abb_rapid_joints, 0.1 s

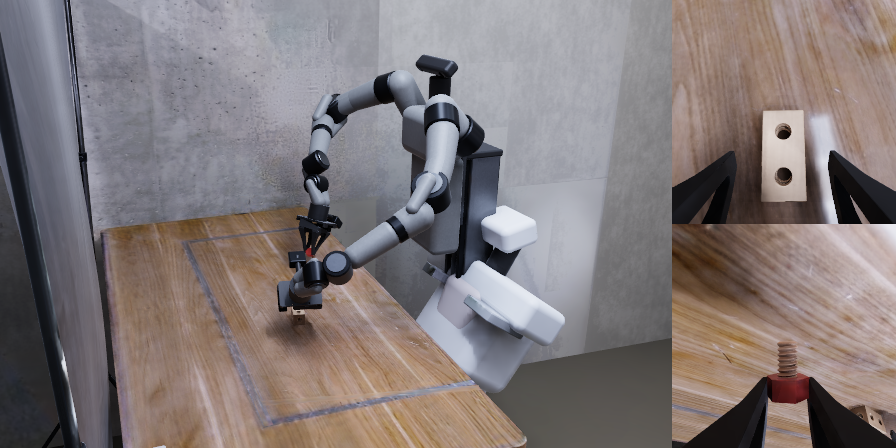R joints -58 48 -78 -117 -84 -42 -41, 358 -41 84, 29 17 -94, -57 82 -3, 24. L joints -40 42 -46 -57 13 -26 -76, 470 215 46, -12 -67 -73, -98 17 0, 59. Camera 892 1711 831, -31 -89 -34, -94 33 0
T_ROB_R: MoveAbsJ [-57.8,47.9,-78.3,-117.2,-84.3,-41.6,-41.0], vmax, fine, tool0;
T_ROB_R: g_MoveTo 24.0;
T_ROB_L: MoveAbsJ [-40.0,41.9,-45.6,-57.3,12.8,-25.9,-75.7], vmax, fine, tool0;
T_ROB_L: g_MoveTo 59.1;

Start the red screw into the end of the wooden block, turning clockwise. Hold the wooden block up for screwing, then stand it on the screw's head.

T_ROB_R: g_MoveTo 0.0;
T_ROB_L: MoveAbsJ [-39.0,41.1,-45.5,-56.7,12.0,-26.2,-74.1], vmax, fine, tool0;
T_ROB_L: g_MoveTo 60.0;
